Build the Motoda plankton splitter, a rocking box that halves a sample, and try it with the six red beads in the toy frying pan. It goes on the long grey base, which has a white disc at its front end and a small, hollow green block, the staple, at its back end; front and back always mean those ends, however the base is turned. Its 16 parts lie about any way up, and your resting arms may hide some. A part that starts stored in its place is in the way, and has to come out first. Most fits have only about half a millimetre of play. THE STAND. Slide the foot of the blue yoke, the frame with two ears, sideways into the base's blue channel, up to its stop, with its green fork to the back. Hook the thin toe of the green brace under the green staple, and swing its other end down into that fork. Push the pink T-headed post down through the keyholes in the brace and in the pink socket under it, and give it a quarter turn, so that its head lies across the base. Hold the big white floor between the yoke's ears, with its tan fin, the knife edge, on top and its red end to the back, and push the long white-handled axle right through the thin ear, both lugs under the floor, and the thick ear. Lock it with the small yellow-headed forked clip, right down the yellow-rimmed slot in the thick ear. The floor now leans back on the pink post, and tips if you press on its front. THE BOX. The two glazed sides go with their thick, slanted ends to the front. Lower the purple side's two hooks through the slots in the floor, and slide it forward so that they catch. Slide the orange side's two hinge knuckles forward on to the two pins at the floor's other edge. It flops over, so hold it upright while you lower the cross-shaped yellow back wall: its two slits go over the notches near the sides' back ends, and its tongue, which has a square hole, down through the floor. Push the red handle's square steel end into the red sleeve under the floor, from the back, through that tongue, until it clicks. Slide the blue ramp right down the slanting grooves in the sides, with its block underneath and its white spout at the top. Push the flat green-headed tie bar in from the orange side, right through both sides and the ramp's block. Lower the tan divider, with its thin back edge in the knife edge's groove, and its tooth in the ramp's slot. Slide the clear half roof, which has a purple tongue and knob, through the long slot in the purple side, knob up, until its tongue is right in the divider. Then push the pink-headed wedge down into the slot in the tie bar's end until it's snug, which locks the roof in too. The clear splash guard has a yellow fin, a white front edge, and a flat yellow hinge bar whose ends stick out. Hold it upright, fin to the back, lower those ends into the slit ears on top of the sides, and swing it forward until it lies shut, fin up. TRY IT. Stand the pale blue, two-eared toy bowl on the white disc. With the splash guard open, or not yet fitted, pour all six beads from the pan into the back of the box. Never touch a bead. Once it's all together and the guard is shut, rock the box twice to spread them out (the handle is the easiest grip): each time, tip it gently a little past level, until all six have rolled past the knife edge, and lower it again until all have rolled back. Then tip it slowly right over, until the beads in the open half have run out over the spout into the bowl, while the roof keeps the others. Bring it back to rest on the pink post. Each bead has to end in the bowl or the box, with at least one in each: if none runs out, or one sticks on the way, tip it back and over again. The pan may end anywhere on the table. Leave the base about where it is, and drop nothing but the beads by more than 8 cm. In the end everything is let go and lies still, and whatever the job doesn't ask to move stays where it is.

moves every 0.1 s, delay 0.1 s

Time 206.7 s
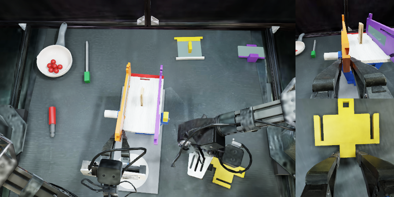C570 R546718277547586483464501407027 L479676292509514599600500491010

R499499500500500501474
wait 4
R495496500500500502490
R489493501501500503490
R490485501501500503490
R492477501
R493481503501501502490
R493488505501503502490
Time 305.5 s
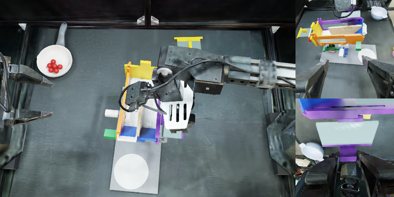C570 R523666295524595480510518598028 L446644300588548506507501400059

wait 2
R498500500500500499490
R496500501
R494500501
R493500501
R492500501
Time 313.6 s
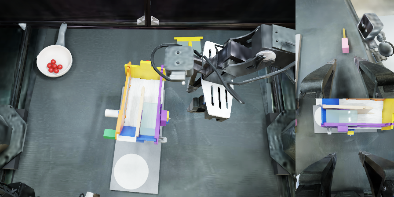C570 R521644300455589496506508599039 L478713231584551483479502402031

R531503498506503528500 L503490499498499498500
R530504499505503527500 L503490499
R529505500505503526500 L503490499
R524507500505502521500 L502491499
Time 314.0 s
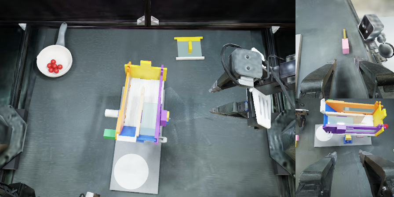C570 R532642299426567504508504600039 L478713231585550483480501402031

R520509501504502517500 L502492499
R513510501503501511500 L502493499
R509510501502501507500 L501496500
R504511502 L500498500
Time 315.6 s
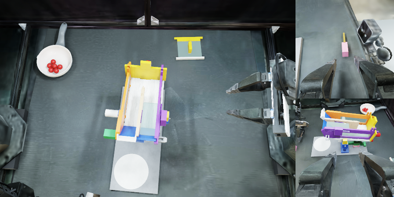C570 R540643299413548509510500599039 L479711230585549483480501402031

L505504499
L509507497
L514510497
L517513499
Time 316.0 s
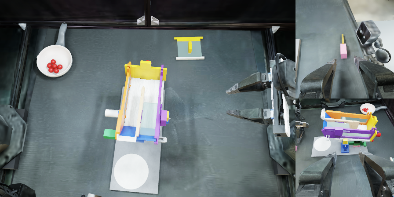C570 R540643299413548509510500599039 L480712229586548482479500402031

L517512500
L515512500
L510508500
L504507500
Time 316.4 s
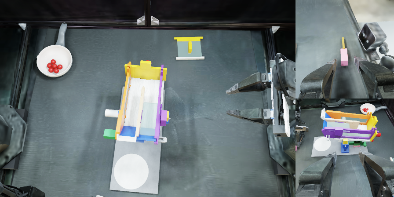C570 R540643299413548509510500599039 L485714228586548482480500402031

L502505501
L502504501
L502503501
L501504501
L501503502
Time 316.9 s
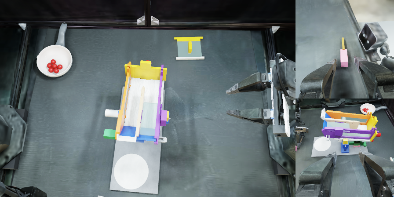C570 R540643299413548509510500599039 L486715228586549482480500402031

L501502501
hold
hold
L500500500500500500470
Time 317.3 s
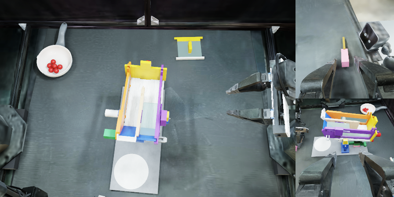C570 R540643299413548509510500599039 L486716228585549483480500402031

L499501500500500500470
L500501501500500500484
L500500500500500500489
L499500500500500500489
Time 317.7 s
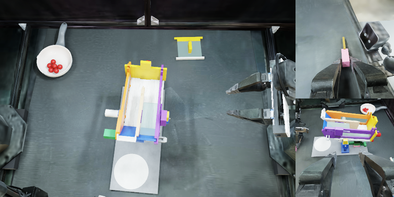C570 R540643299413548509510500599039 L486716228585549482480500402012

L499500500500500500489
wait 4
R495498501505497502500 L498500503
R489496501511494503500 L496500505501500500490
R478492504520491506500 L496493505
R470491505528488507500 L497484504
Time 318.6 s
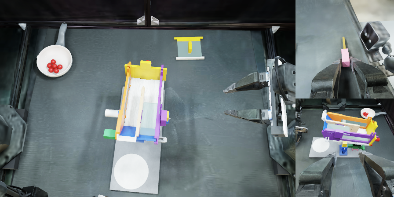C570 R537642299411545509505491599039 L486716229586549483480501402012

R463488508537486509495 L497486503
R459486511543486511495 L498490503501500500490
R465487512537491510495 L498492508502499499490
R473489512528495509495 L498489512
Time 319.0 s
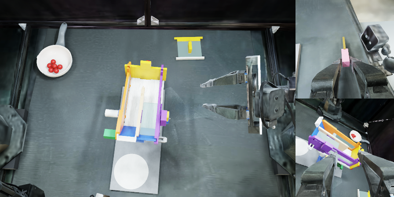C570 R524639302406532510490445583035 L485713230585549484481501402012

R472490514535496508500 L497481525500494496490
R467489517544496509500 L497477539499490494490
R467489519547498509500 L498459546490483488490
R470489519547500508500 L499444547482478484490
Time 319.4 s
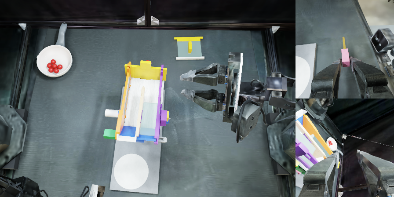C570 R513636307403518516492412547031 L484707239589545490489501401012

R476491520538503506500 L500431537470476480490
R480492520529505505500 L499427528463476478490
R483490518516505505500 L503430530459475478490
R485487515506504505500 L505434533457475479490
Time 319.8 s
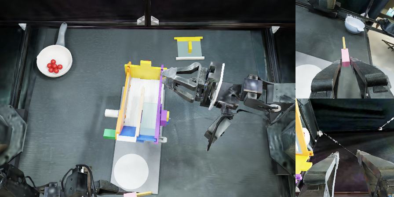C570 R504636312402506520495400502031 L486683252597522507515462409012

R491488511501503504500 L506442535456475481490
R497488509500502504500 L507446536456475482490
R501489507500502503500 L508454540456473483490
R502489506500502503500 L508459542456472485490
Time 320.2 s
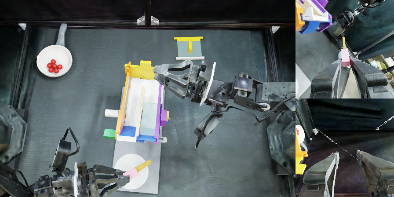C570 R501636314402503522496400499031 L487664264595510530524416451012

R502489506500502503500 L509465545457470487490
R501489505500501503500 L510468546458468489490
R502491504 L510470551466465493490
R502493503 L509467555472463497490
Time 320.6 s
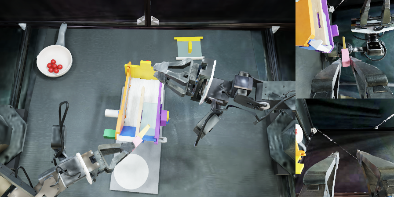C570 R501635315403502523497400499031 L491652279580520557518402509012

R502495501 L505463559492468497490
R501497501 L501460560510473497490
R500498500 L501465553520482496490
L503471546523488495490
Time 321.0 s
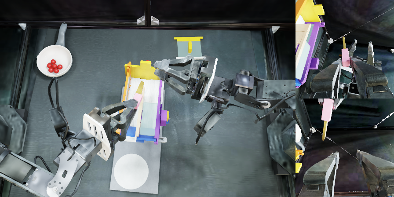C570 R501634315403501523499400499031 L491640300554521581505403522012

L506480534519494496490
L506489525516498498490
L505495513510500500490
L504499505506501501490
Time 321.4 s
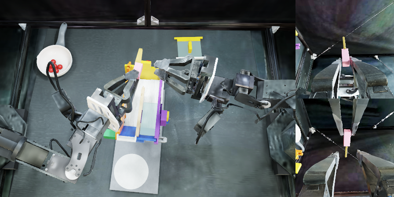C570 R501633315403501523499400499031 L492633313547502588498400503012

L503501500503501501490
L503502500
L503502500
L502501500
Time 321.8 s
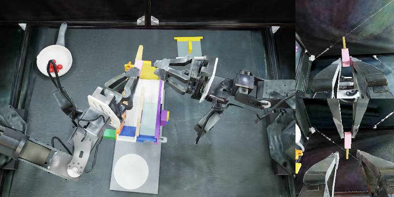C570 R501633315403501523499400499031 L493633313547500588498400501012

L502501500
hold
hold
hold
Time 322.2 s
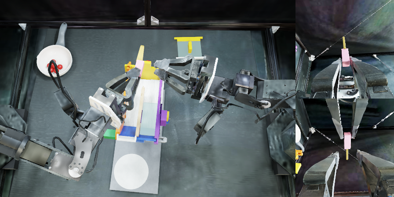C570 R501633315403501523499400499031 L493633313548499588499400499012

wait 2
R495500502
R490499505499500499500
R485501507
R483505506
R483506505
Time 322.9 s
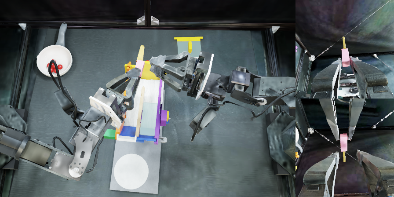C570 R498631317403500523500400500031 L493633313548499588499400499012

R484506504
R489506503
R494506502
R497505502
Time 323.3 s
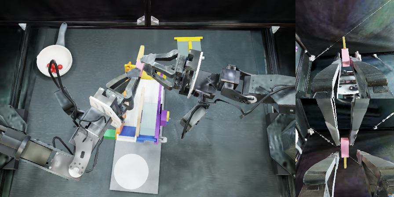C570 R494632318403501523499400500031 L493633313548499588499400499012

R498505502
R499505502
R499505501
R499504501
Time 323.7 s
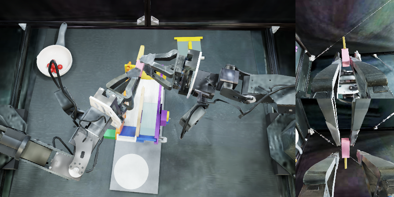C570 R493632318403501523499400500031 L493633313548499588499400499012

R499503500
hold
hold
hold
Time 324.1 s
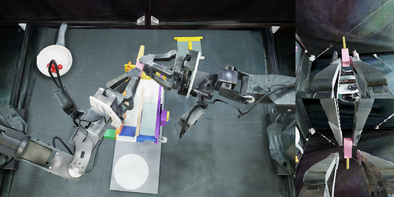C570 R493633318403502523498400500031 L493633313548499588499400499012

hold
R500499500500499500470
R500499500500499500470
R501499501500500500484
R501499501500500500489
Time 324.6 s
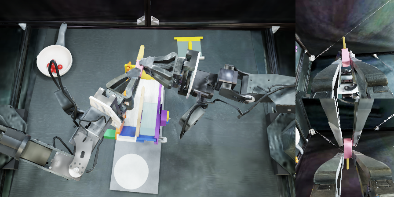C570 R493633318403502523498400500012 L493633313548499588499400499012

R500500501500500500489
R500500501500500500489
hold
hold
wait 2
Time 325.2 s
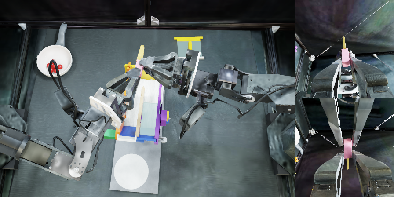C570 R493633318403502522498400500012 L493633313548499588499400499012

L500500500500500500519
L500500500500500500519
L500500500500500500514
hold
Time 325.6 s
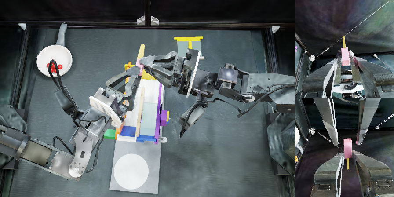C570 R493633318403502523498400500012 L493633313548499588499400499029

R500499498
R500499498
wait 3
L499498496499501500500
L498496492499502499500
L494496486
L490497480
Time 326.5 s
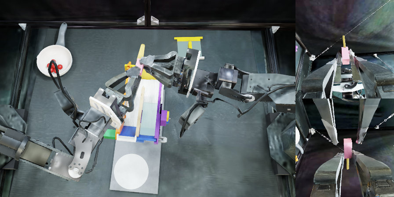C570 R493633318403502523498400501012 L493633312548499588499400499029

L487497477
L486497477
L495487487501505498500
L504477496504511498500
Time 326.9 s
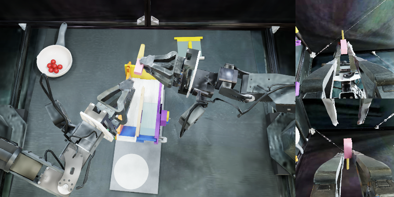C570 R493633318403502523498400500012 L490632305550499587499400499029

R503495496494500502490 L513460497509521498500
R507490492488500504490 L517446494514529498500
R511486484477498506490 L511441485520534500500
R514487480468497506490 L504442477525537502500
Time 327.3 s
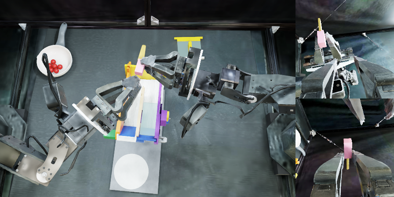C570 R494631317403501523502401510012 L494618301572488569495401488029

R516492476463496506490 L495456474526533505500
R517496476461496506490 L489470474526528507500
R516503476462496505490 L484485474526523508500
R516508478463496505490 L480493476527520509500
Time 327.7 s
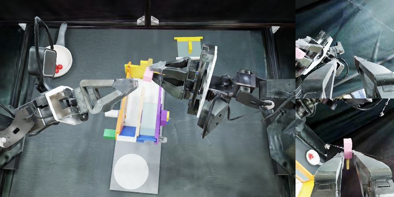C570 R499626309402500519510415552012 L493604292593478530491408461029

R515514478463496505490 L475505479529518512500
R515519479462496505490 L470513482531517514500
R514531476459496504490 L469523488529513515500
R513541474456496504490 L469529493527510516500
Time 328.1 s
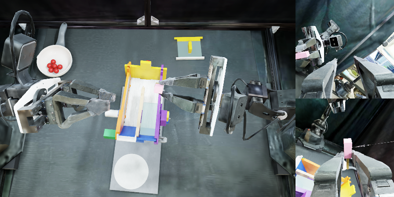C570 R503630301401500515513451586012 L483605285599485501490427432029

R512552472456496505490 L467538499527508518500
R510559473458496505490 L470535501522509515500
R507544483475497502490 L476531505517503514500
R503539489486498500490 L473537511520500517500
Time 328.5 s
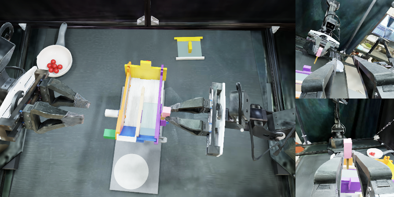C570 R507644292401497511511504599012 L471615284599503487490451414029

R499541492490499500490 L466547518526498520500
R498539491494498499490 L459554529531497522500
R499532492499498498490 L457555535529496523500
R501522495501499497490 L463546532521495520500
